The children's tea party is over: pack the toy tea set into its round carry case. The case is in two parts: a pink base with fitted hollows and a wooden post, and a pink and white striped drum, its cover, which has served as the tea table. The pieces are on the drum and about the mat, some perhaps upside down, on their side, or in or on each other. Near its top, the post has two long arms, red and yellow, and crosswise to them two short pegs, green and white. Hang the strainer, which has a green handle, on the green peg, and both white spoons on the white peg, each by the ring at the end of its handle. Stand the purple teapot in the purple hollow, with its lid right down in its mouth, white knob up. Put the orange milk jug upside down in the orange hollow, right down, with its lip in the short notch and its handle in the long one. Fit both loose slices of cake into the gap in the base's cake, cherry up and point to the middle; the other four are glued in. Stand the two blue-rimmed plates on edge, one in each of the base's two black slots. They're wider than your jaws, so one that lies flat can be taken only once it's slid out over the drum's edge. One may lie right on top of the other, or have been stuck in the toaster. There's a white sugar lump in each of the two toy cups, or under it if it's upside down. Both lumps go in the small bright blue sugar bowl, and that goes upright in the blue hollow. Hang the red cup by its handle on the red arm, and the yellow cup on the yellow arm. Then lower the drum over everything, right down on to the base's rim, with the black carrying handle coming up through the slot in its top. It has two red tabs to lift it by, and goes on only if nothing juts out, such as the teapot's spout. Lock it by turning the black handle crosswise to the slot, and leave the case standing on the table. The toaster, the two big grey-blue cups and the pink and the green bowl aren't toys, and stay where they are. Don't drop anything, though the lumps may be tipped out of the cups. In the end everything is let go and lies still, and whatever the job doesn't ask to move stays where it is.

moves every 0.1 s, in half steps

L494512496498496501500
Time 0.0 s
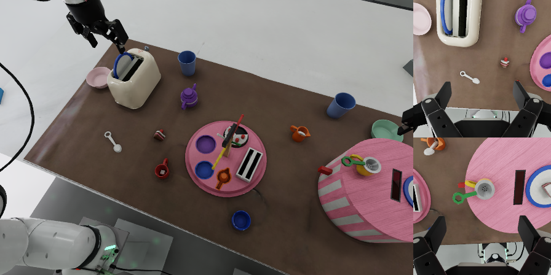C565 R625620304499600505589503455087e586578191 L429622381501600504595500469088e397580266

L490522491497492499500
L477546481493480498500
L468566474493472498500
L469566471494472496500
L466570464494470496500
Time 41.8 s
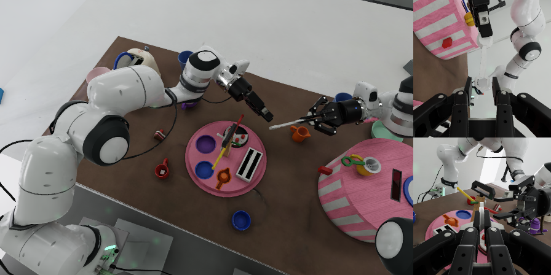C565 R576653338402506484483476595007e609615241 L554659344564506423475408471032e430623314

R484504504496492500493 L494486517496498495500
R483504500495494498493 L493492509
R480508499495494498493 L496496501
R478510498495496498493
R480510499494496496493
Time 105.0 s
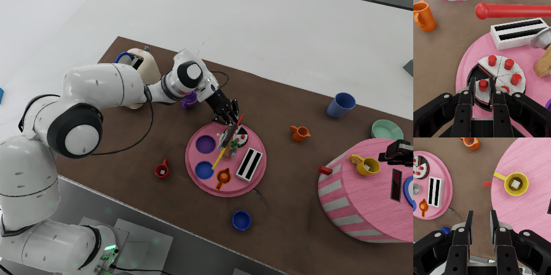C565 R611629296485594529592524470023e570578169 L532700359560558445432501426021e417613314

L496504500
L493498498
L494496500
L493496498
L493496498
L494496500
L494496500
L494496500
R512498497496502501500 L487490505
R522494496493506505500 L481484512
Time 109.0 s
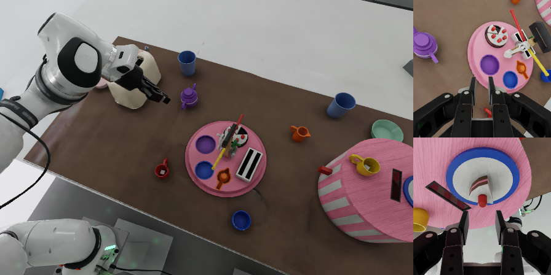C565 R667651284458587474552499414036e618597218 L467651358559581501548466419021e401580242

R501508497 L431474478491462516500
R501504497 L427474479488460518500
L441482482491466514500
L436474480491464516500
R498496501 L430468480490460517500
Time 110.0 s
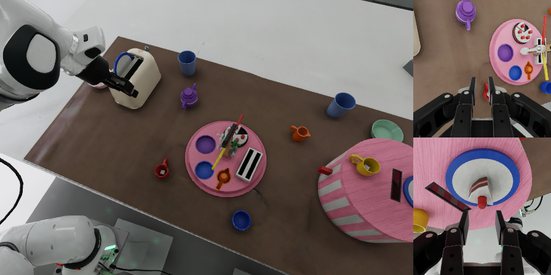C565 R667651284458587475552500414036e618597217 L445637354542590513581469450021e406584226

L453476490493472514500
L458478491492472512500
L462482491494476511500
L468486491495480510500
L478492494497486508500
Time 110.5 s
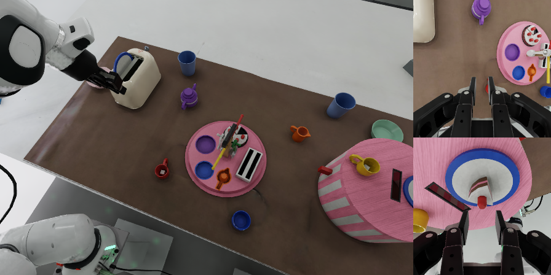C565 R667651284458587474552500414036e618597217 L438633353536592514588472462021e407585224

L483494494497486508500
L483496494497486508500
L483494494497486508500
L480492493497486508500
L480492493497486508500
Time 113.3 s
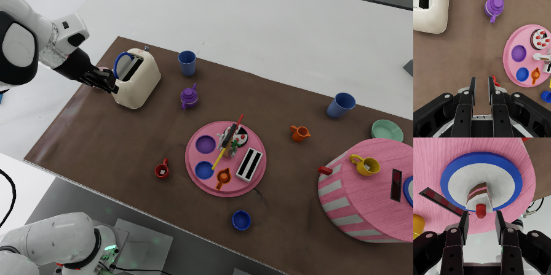C565 R666656282457586474552500414036e617596216 L434631352530594516593476472021e410587223

R483512494
R483514496
R486512497
R488508498
R491504499
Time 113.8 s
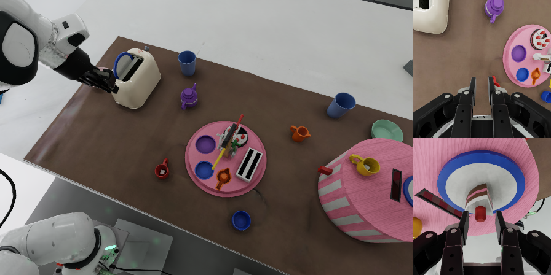C565 R665659282457586474552500414036e615594215 L434631352530594516593476472021e410587223

R492500501
R492500501
R494498500
R496498500
hold
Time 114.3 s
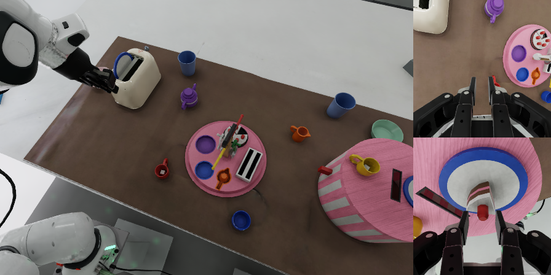C565 R664658282458587474552500415036e614593214 L434631352530594516593476472021e410587223

hold
hold
hold
hold
R503502501498502501464
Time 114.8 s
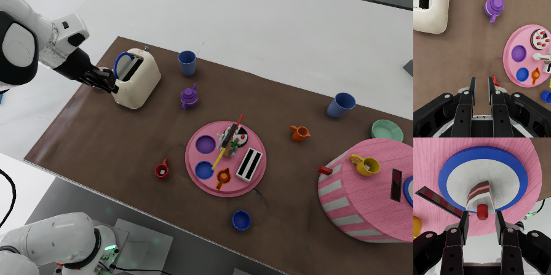C565 R663658282458587474552500415036e614593214 L434631352530594516593476472021e410587223

R503502501498502501464
R503502501498502501465
R503502501498502501483
R503502501498500501487
R501502502500500500487
R501500502500500500487
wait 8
R500482504
R497464508
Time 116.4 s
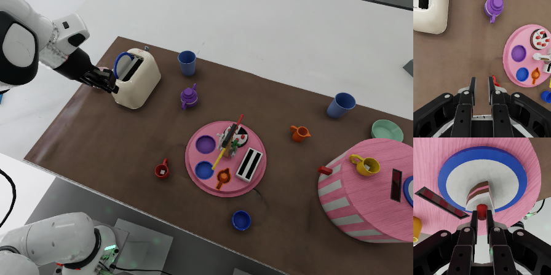C565 R663658282458587474552500414013e614593214 L434631352530594516593476472021e410587223

R478462530500506500490
R460464552501510502490
R444474571501512502490
R435482581501514504490
R433486587502514506490
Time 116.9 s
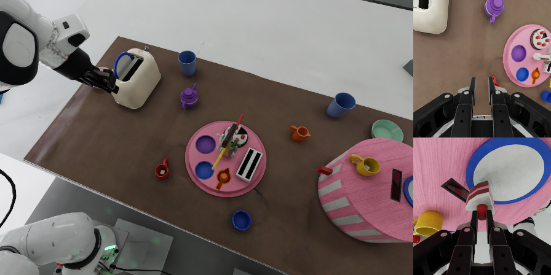C565 R656654291459588476546497412013e613594217 L434631352530594516593476472021e410587223

R433486587503514507490
R453486566505512507490
R455486565505512507490
R452484568505514507490
R443482578504516505490
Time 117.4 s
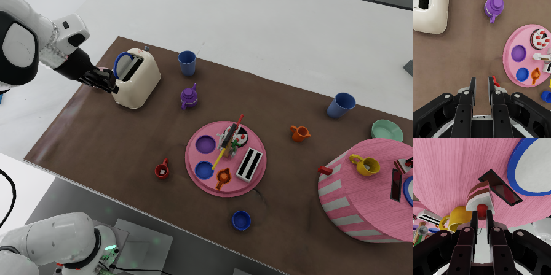C565 R646654303456587479539497408013e612597221 L434631352530594516593476472021e410587223

R453484566504512505490
R450486569506512504490
R445488573507512506490
R439488580507514506490
R452488564506512504490
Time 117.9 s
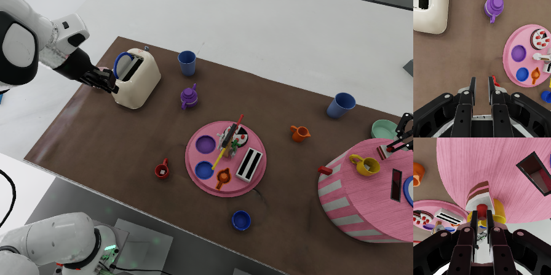C565 R636653314455587481533497406013e611599226 L434631352530594516593476472021e410587223

R448492565506512504490
R444492570507514506490
R433494576507516506490
R449492561507512506490
R444496559507512506490
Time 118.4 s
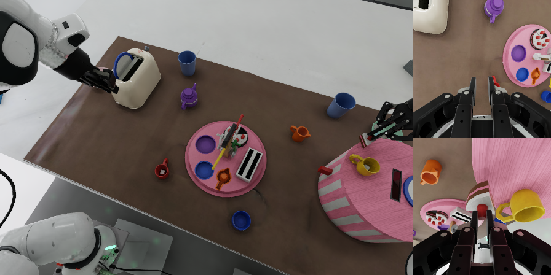C565 R626655324454588485526497404013e608601229 L434631352530594516593476472021e410587223

R438498561507514506490
R428500567507516506490
R441498553505514507490
R437500553505514507490
R433502554505514507490
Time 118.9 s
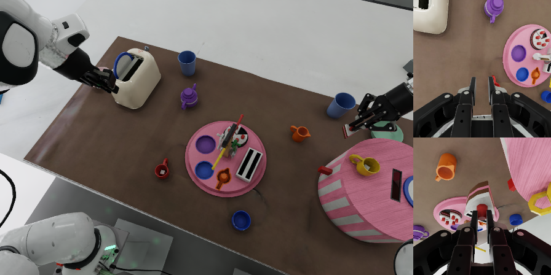C565 R616657333454588489519497402013e605602232 L434631352530594516593476472021e410587223

R425504560505516507490
R437502548505512507490
R434504545505514507490
R430506547506516509490
R421508550506518509490
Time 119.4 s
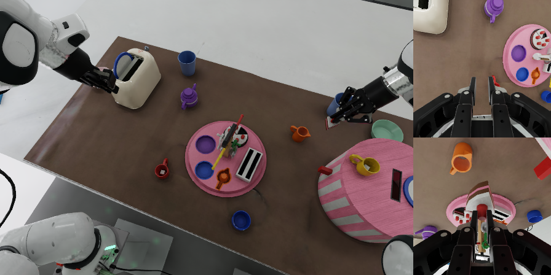C565 R604660343453588493511498401013e602604235 L434631352530594516593475472021e410587223

R436504538505512507490
R431508533505512507490
R424510532503514507490
R414514534504518509490
R434508524503514507490
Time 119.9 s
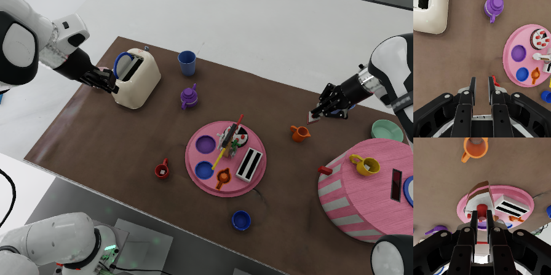C565 R592664350453588497504498400013e597604236 L434631352530594516593475472021e410587223

R429510517503514507490
R425510512505514507490
R415514512505516507490
R430506502503514507490
R428506496503514507490
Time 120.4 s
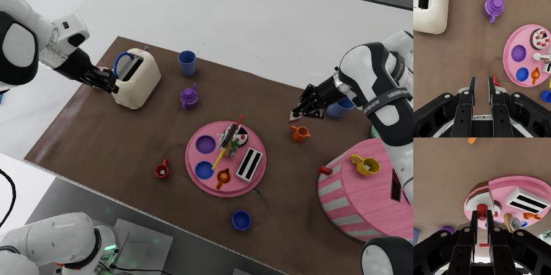C565 R579670354453588500497499400013e593603236 L434631352530594516593475472021e410587223

R424506493503514507490
R414512495505516507490
R430506491505514507490
R427508490503514507490
R425508489503516507490
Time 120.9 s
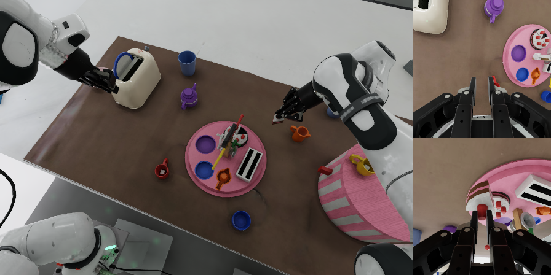C565 R566675356453588504490499400013e588601235 L434631352530594516593475472021e410587223

R415512493503518507490
R432506490502514506490
R430508491502514506490
R426508493504516505490
R421510495504516505490
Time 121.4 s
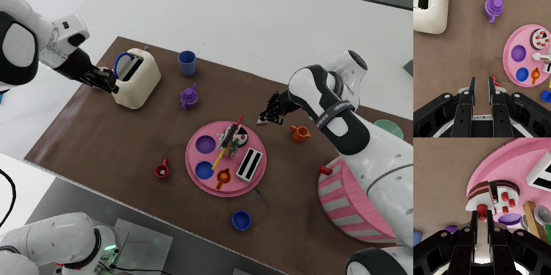C565 R552681358453588507483499401013e584600235 L434631352530594516593475472021e410587223

R434506492502514506490
R444510490502512506490
R460514492503512507490
R467516494503510507490
R471516492503510507490
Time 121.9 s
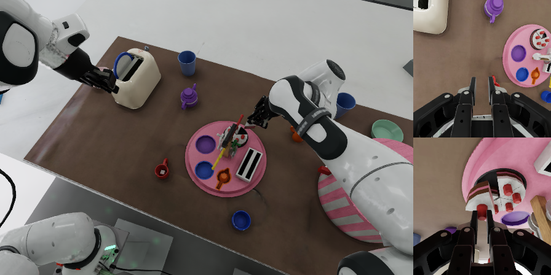C565 R542687357454588510479499402013e580600235 L434631352530594516593475472021e410586223

R474512495503508507490
R481510497503508507490
R486508497502506506490
R491508499502506506490
R491508499503504507490
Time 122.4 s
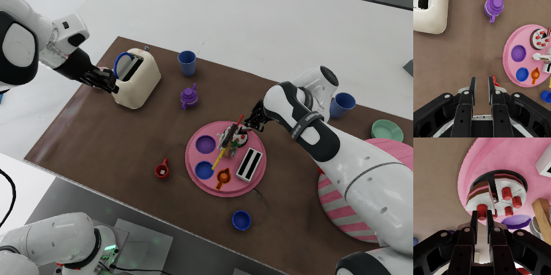C565 R541691357454588510477499403013e580600235 L434631352530594516593475472021e410586223

R492510501503504507490
R492508501505504507490
R492502501505504507490
R492494501505504507490
R492490501505502507490
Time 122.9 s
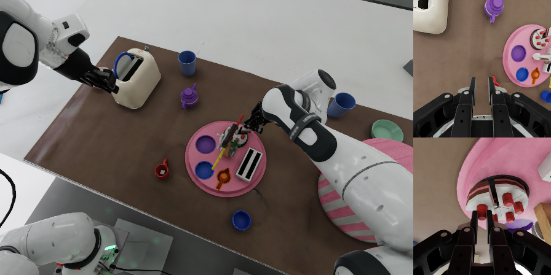C565 R540694357454588510476499403013e580601236 L434631352530594516593475472021e410586223

R492488501505502507490
R492488501505502507490
R495490498504502505490
R499492496
R502492493
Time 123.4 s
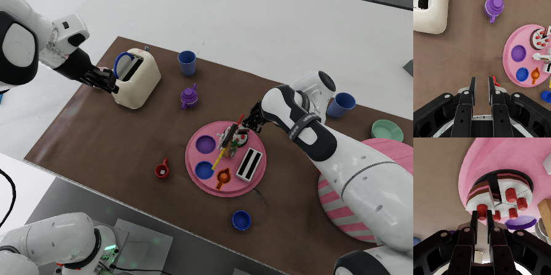C565 R539693358452587513475500403013e580601235 L434631352530594516593475472021e410586223

R503492492
R503492492
R502494495
hold
hold
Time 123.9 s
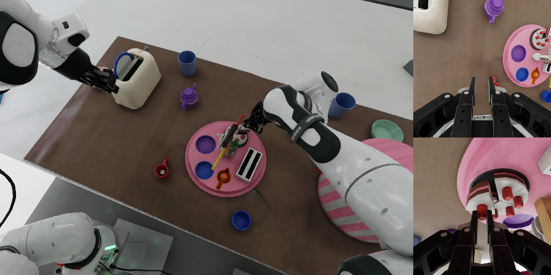C565 R539692356452587513475500403013e580600234 L434631352530594516593475472021e410586223

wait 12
R500504504
R500506504
R500508504
R500508504
R499510503
R499508503
R499508503
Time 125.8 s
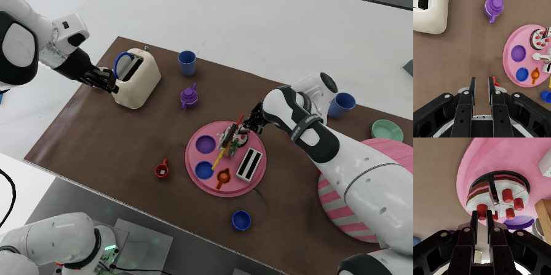C565 R540693356452587513475500403013e580600234 L434631352530594516593475472021e410586223

R499508503
R499512503
R496514501
R494516500
R490516497
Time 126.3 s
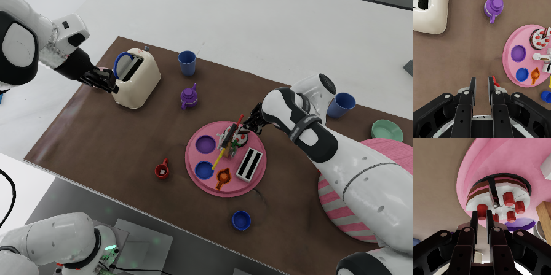C565 R539695357452587513475500403013e580600235 L434631352530594516593475472021e410586223

R486514493
R483512490
R483512490
R486512491
R491514493
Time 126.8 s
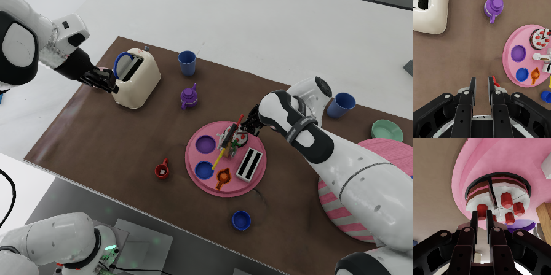C565 R537697356452587513475500403013e580601235 L434631352530594516593475472021e410586223

R495518493
R496520495
R497522497
R497520499
R496518500
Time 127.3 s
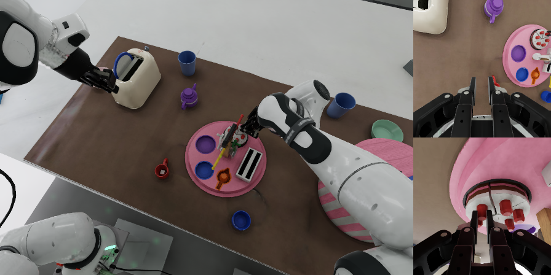C565 R537699355452587513475500403013e579601236 L434631352530594516593475472021e410586223

R496512500
R495508498
R495508498
R495508498
R495508498
R495508498
R495508498
R497508497
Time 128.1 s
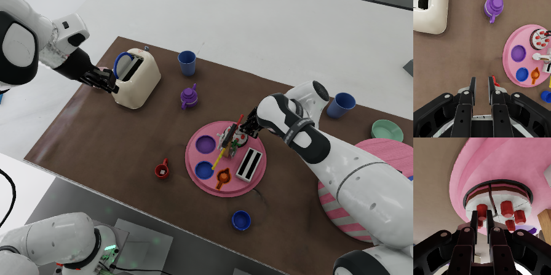C565 R537700356452586513475501403013e579601236 L434631352530594516593475472021e410586223

R499508496
R499508496
R500508496
R501508497498498501514
R501508497498498501507
R501508497497500499507
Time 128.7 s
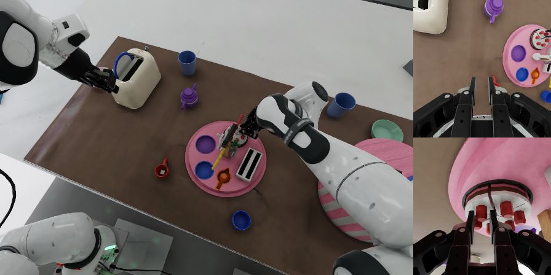C565 R537700355451586513475501403021e579601236 L434631352530594516593475472021e410586223

R501504497
hold
R503498497
R503498497
R503498497
R503498497
R503498497
R505496496
R511486496
R515476494
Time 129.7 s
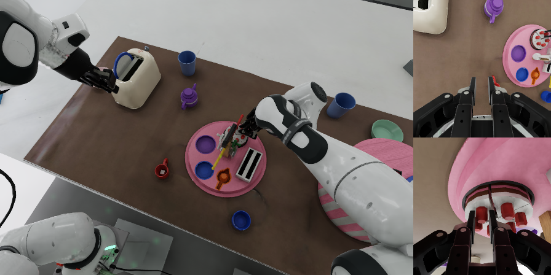C565 R536701355452587513475500403020e579601236 L434631352530594516593475472021e410586223

R528452485499498498500
R539432474500498496500
R535430447500494485500
R527438423501492476500
R515452402501490470500
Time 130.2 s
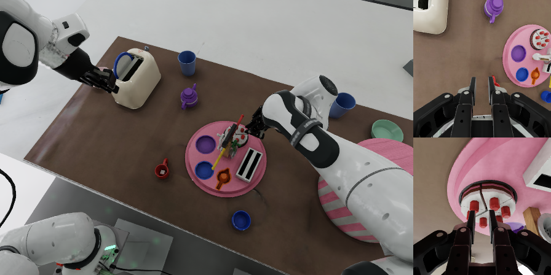C565 R541693350456589510479500402020e579597231 L434631352530594516593475472021e410586223

R506466418501494476500
R505472414503494475500
R510474410503492471500
R513476402505492468500
R510476421507494474500
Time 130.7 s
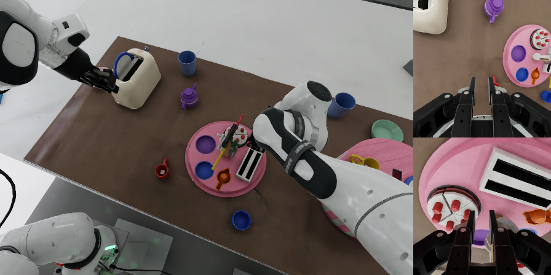C565 R541690334471595505485501401020e577588219 L434631352530594516593475472021e410586223

R507472420507492474500
R510472416508492471500
R511472408508490467500
R507474424507492474500
R503476419507492474540
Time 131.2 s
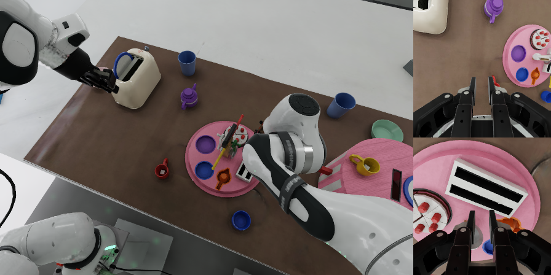C565 R541688320487599504492503400021e575583207 L434631352530594516593475472021e410586223

R503480415508490471540
R499484404506490467540
R497484422508492476540
R488484421508490476537
R487486419506490472524
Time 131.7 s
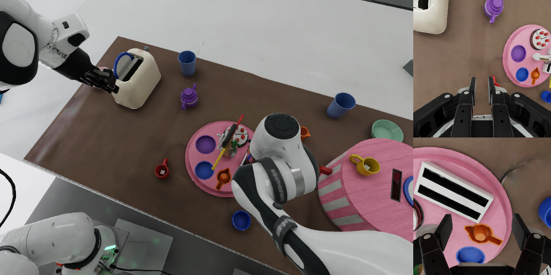C565 R540688305503600503499503400080e575580197 L434631352530594516593475472021e410586223

R482490410506488467511
R484488431508490476500
R475488432508490476500
R473488431509490473500
R464490424507488469500
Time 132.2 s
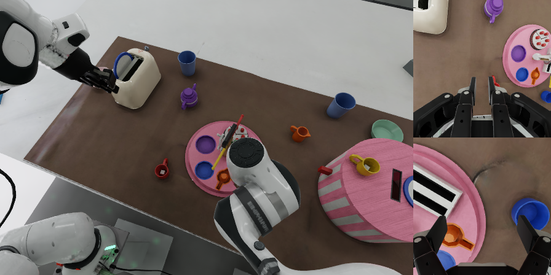C565 R535689291519598503506502400086e574578190 L434631352530594516593475472021e410586223

R468488442508490476500
R466488440509488475500
R468488440509488473500
R462488431509486468500
R468488446509490475500
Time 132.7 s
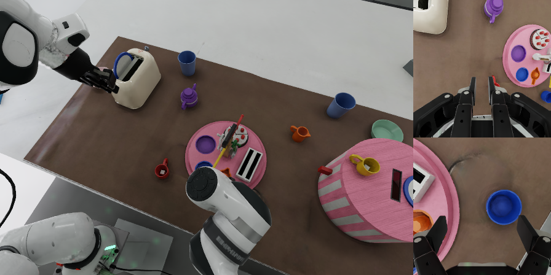C565 R528690277535593504513499401086e571578188 L434631352530594516593475472021e410586223

R467496444509488475500
R472504445509488473500
R478508455508488476500
R490524476507492484500
R504536499507494491500
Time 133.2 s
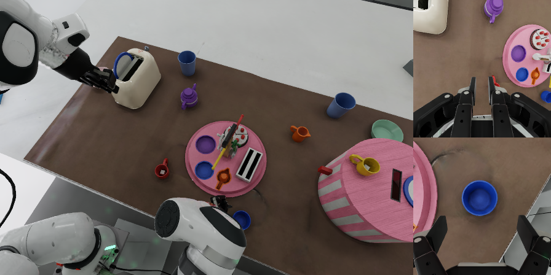C565 R524691267548588507518498402086e569578187 L434631352530594516593475472021e410586223

R515540511507496495500
R513540516506496498500
R509534518506496500500
R505526519507498502500
R504522520510498503500
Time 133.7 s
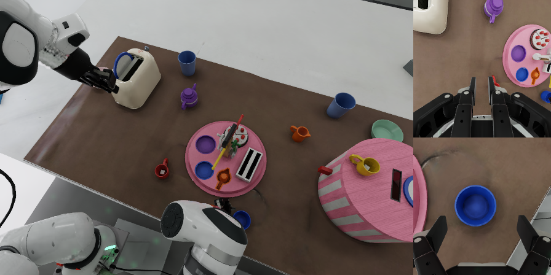C565 R528698266550586506518497402086e568579189 L434631352530594516593475472021e410586223

R504518520510498503500
R503518518510496503500
R503518518507496502500
R501516519507496502500
R497512519507496502500
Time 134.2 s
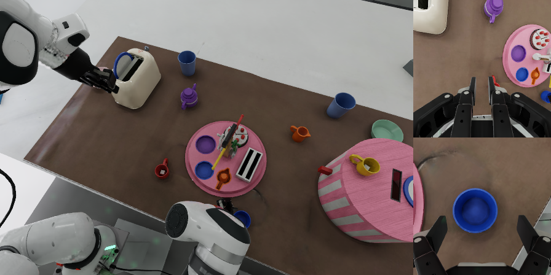C565 R529701266550586506518497402086e568579190 L434631352530594516593475472021e410586223

R495508519508496503500
R492504518508498503500
R492502518510498503500
R492502518510498503500
R492502518508496503500
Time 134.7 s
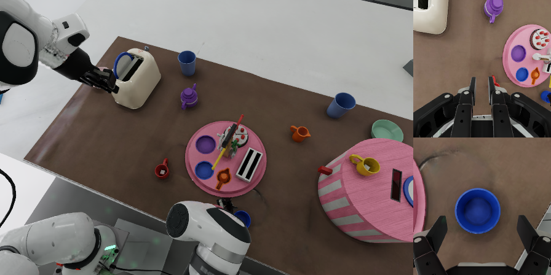C565 R529701268549587508518498402086e568579190 L434631352530594516593475472021e410586223

R494502513505496502500
R496502506
hold
hold
hold
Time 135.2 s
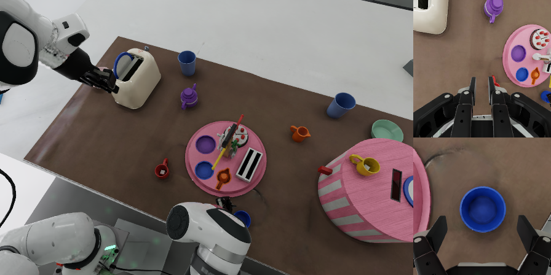C565 R528702269549587510520500402086e568579190 L434631352530594516593475472021e410586223

hold
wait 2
R507506502
R514514503
R519520503
R519524503
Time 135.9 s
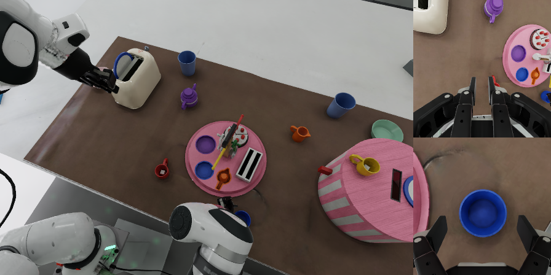C565 R530703269549587511520501402086e568579191 L434631352530594516593475472021e410586223

R517522504
R514522503
R510518503
R508518503
R506518504
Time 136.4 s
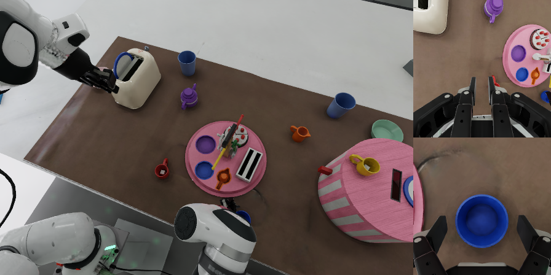C565 R532707269549587511520501402086e568579192 L434631352530594516593475472021e410586223

R506516504
R504512505
R503508503
R503504503
R501502504
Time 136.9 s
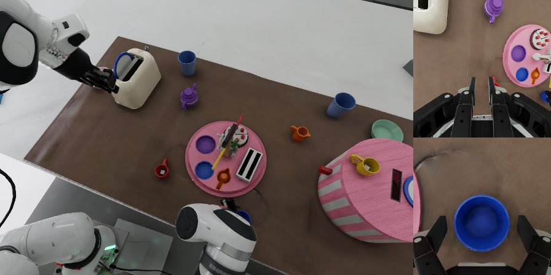C565 R533708269549587510520500402086e568580193 L434631352530594516593475472021e410586223

R501502504
R501502504
hold
hold
hold
hold
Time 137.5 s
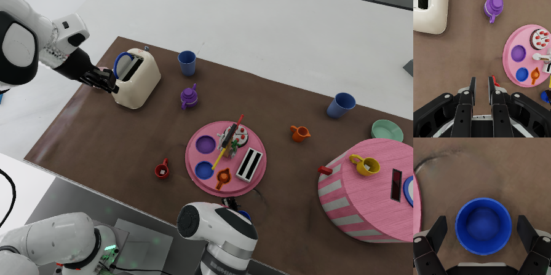C565 R533709270549587510520500402086e568580193 L434631352530594516593475472021e410586223

R497498499
hold
hold
R498498501500500500460
R500498500500502500460
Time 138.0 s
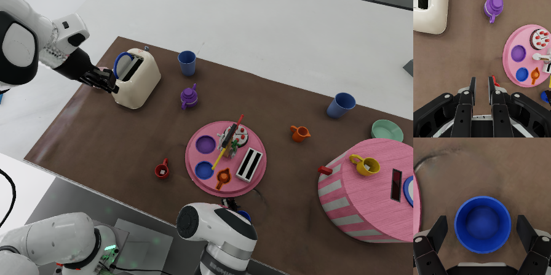C565 R533709270549587510520500402076e568580193 L434631352530594516593475472021e410586223

R500498500500502500460
R500498500500502500460
R498498501500500500460
R498498501500500500460
R498498501500500500460
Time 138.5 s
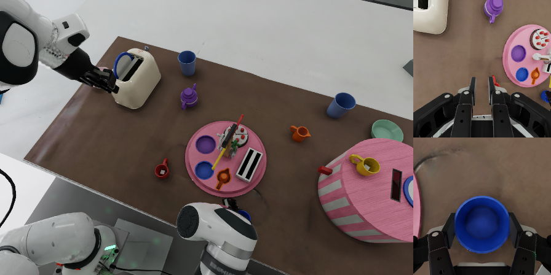C565 R533709270548587510520501402064e568580193 L434631352530594516593475472021e410586223

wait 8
R501482497
R501464497
R476450505499504498490
R453440512
R441442513498506501490
R427458522496508501490
